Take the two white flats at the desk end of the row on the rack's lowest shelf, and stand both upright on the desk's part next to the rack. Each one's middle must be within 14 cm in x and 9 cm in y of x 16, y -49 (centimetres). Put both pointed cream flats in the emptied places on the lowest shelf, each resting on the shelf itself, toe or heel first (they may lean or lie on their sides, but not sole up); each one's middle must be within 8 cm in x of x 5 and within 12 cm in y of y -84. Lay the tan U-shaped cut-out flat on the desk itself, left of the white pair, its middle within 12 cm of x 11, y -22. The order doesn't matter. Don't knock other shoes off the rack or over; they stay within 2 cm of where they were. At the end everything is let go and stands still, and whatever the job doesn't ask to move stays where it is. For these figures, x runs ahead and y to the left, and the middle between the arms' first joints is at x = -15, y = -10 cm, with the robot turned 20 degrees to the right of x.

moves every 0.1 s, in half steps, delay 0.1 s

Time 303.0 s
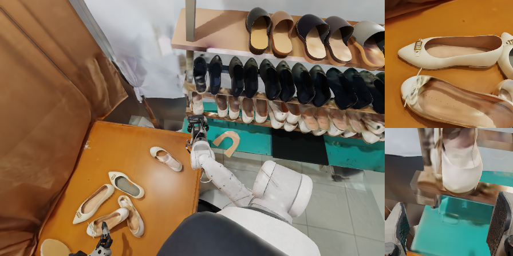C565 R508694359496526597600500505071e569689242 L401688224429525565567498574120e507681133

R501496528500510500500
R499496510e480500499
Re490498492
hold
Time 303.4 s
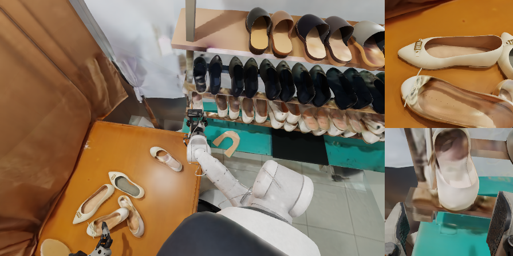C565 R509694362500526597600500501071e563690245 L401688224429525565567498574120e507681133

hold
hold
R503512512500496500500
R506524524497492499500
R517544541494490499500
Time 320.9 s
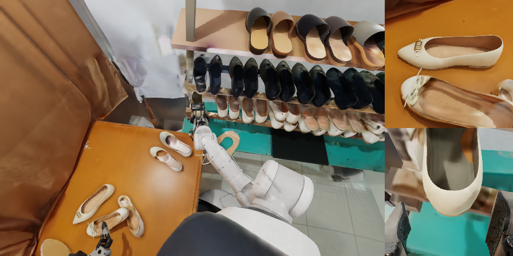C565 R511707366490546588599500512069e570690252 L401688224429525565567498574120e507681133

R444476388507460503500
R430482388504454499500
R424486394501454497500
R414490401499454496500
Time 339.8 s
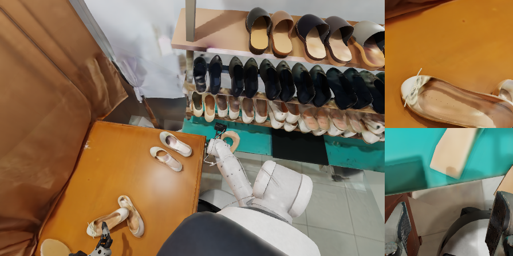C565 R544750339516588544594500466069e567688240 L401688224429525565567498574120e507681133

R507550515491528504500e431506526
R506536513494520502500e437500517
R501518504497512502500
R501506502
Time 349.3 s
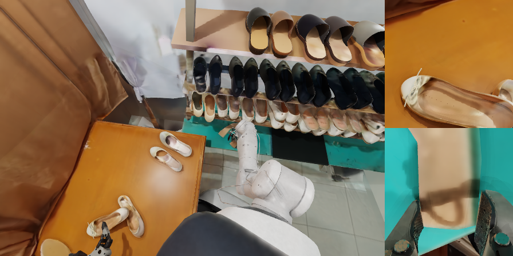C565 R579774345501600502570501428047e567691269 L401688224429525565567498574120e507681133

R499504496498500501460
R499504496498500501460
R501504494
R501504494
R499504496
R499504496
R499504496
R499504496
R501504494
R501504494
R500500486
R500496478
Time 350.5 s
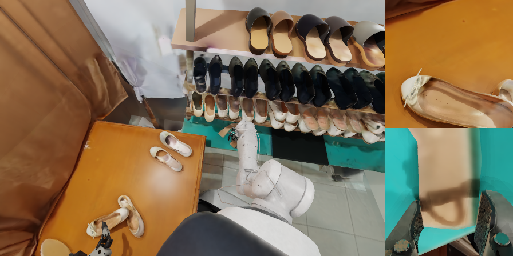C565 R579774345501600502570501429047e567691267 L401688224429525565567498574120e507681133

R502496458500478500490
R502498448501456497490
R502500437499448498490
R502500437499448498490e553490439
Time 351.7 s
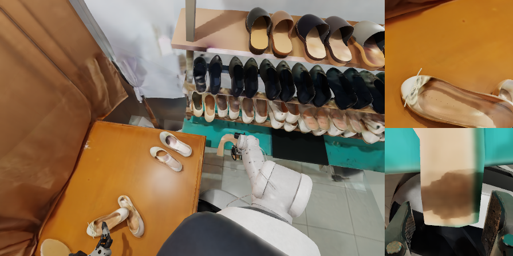C565 R579774324501600501598499480065e581688248 L401688224429525565567498574120e507681133

hold
R501498504
hold
R498500494
R496500486
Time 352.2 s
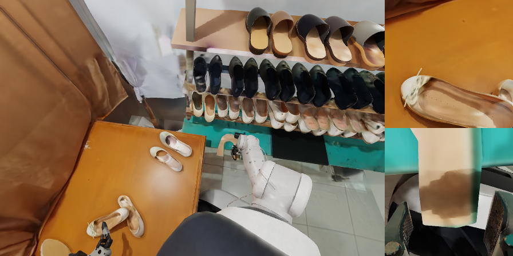C565 R579774324501600502598499480065e581688248 L401688224429525565567498574120e507681133

R496510483
R499518491
R501520494e513498506
R498518497e516498506
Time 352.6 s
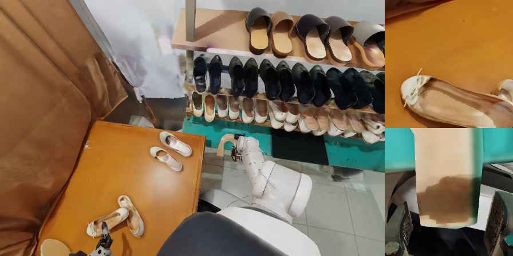C565 R578776323501600502598499480065e581688247 L401688224429525565567498574120e507681133

R502514496
R499512496
R501506497
hold
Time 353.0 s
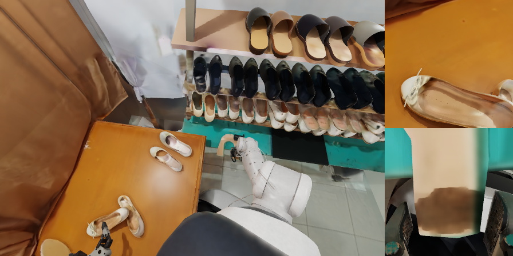C565 R579778322501600501598499480065e583688247 L401688224429525565567498574120e507681133

R498500501500500500460
R497500499500500500460
R497500499500500500460
R499500498500500500460
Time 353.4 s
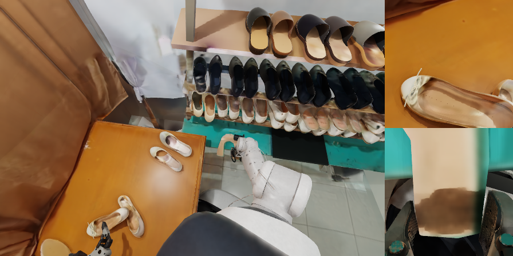C565 R578778322501600501598499480056e583688247 L401688224429525565567498574120e507681133

R500500500500500500460
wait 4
R498486494503492501490
R498472489504484499490
R495452477507466500490
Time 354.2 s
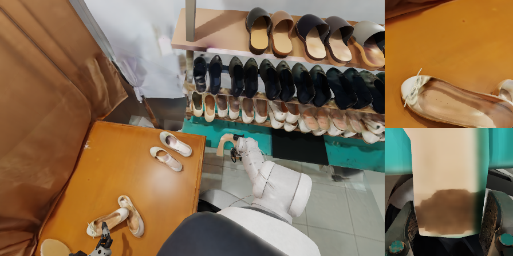C565 R578775322501600504599500485056e585686244 L401688224429525565567498574120e507681133

R493438471511452502490
R492434469513448501490
R492434469513448501490e569450455
R485434474514448503490e571446463
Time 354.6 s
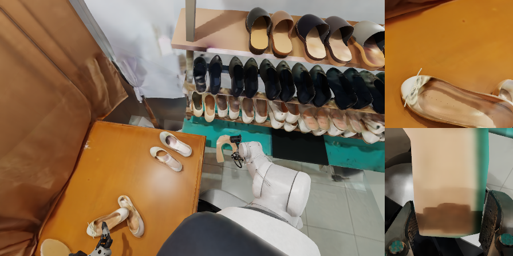C565 R574763317496599512598502521056e593680235 L401688224429525565567498574120e507681133

R486432475514446503490
R472428482516448506490
R459422488518450510490
R437416498520454516490
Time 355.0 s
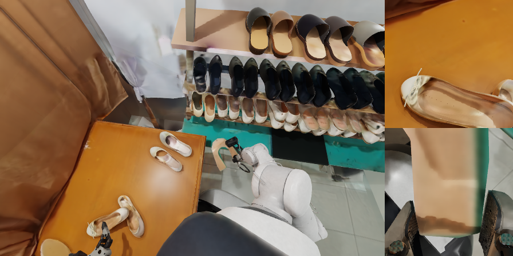C565 R567748314484597520583502556056e604670230 L401688224429525565567498574120e507681133

R421410506521458522490
R410406516522458526490
R410406516524458525490e531482518
R408408517522458524490
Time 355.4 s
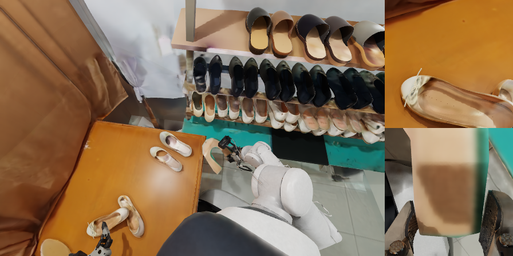C565 R549729316460588527562504579056e609666230 L401688224429525565567498574120e507681133

R401410509520456520490
R391422501516456514490
R380430492512456507490
R372446478504458499490
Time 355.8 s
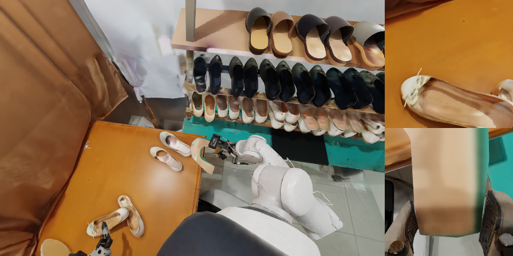C565 R528714315445581520534500594056e611669244 L401688224429525565567498574120e507681133

R368456469501460494490
R366462456501460490490
R368466447500462486490e434524693
R383476426500466481490e420506685
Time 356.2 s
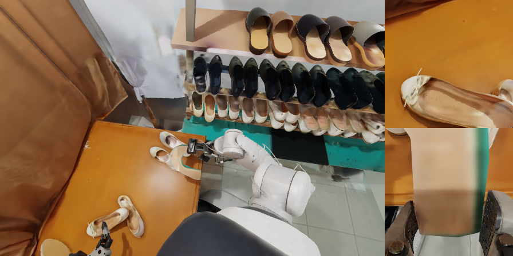C565 R502707306448585504510501599056e602676273 L401688224429525565567498574120e507681133

R403488410504468476490
R424496390504476476490
R446504385506480472490e361410679
R459522381506484470490e327410638
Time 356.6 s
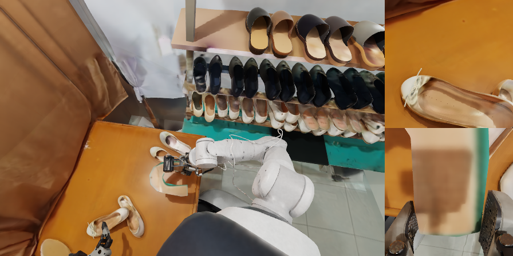C565 R487706285462592496495502600056e582670306 L401688224429525565567498574120e507681133

R461538382509486466490e291404605
R474578409510486465490e318438554
R484610439513488465490e353472512
R496628472513490468490e402502485
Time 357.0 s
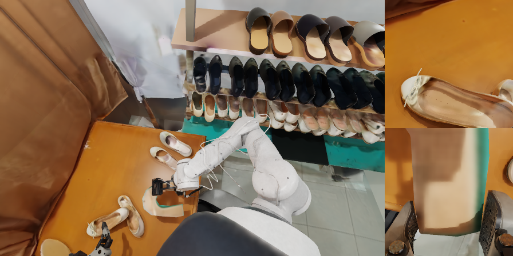C565 R482716268478598495488502599056e559662318 L401688224429525565567498574120e507681133

R502624484507494474490
R503586493502498482490
R506556494501498487490
R501528497e476486504
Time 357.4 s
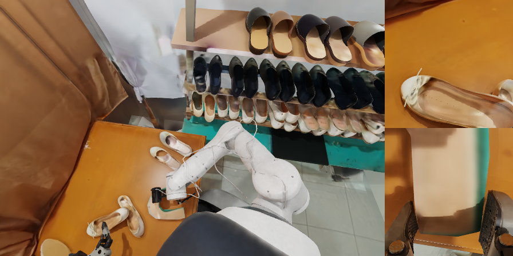C565 R482737265495600499484500599056e546663315 L401688224429525565567498574120e507681133

R501518497e476476511
R497504507
R498502504
hold
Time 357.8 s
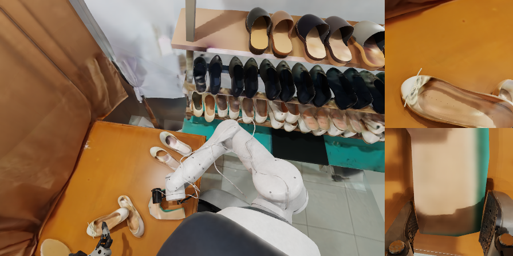C565 R482739265496600499484500599056e543661315 L401688224429525565567498574120e507681133

hold
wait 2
R500500500500500500514
R500498500500500500511
R500498500500500500509
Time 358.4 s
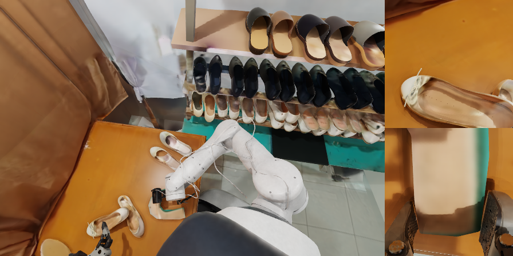C565 R482740265496600499484500599065e543661315 L401688224429525565567498574120e507681133

hold
hold
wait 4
R500480500
R500462500
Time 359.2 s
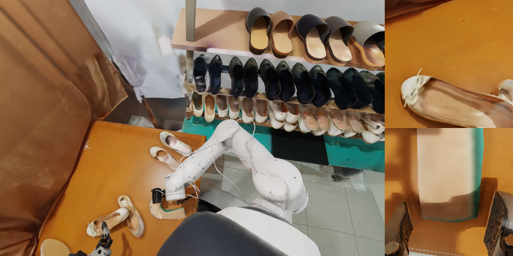C565 R483738264497600499484500599066e544660316 L401688224429525565567498574120e507681133

R493424512499504510500
R488398522499506520500e519438545
R486396533498508530500e544434550
R485410543500510536500
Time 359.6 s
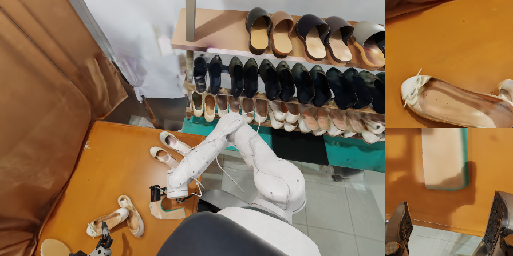C565 R481721268484599498488500599066e548653322 L401688224429525565567498574120e507681133

R491434534497510528500
R495450525497508521500
R497474514498504511500
R501492504
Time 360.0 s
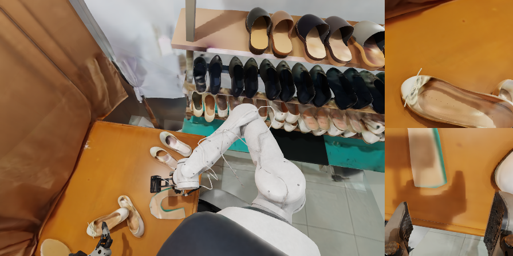C565 R479711273470595498493500600066e557648326 L401688224429525565567498574120e507681133

hold
hold
hold
hold
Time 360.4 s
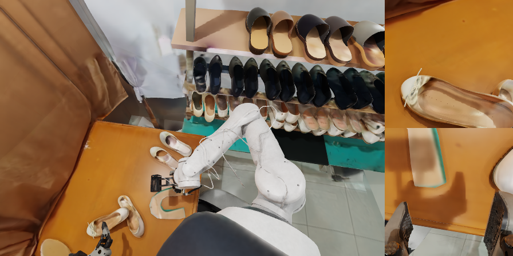C565 R480710273469595498493500600066e558647326 L401688224429525565567498574120e507681133

hold
hold
hold
hold
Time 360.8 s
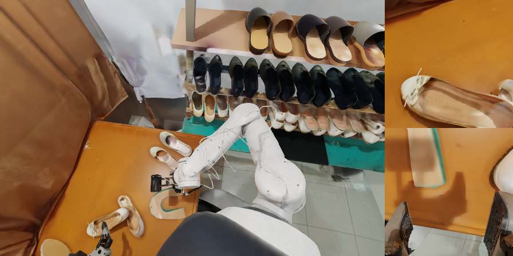C565 R480710273469595498493500600066e558647326 L401688224429525565567498574120e507681133

hold
hold
hold
hold
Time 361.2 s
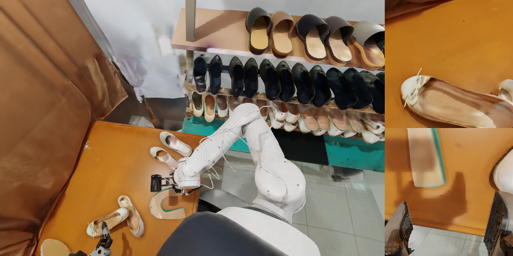C565 R479710273469595498493500600066e558647326 L401688224429525565567498574120e507681133

done
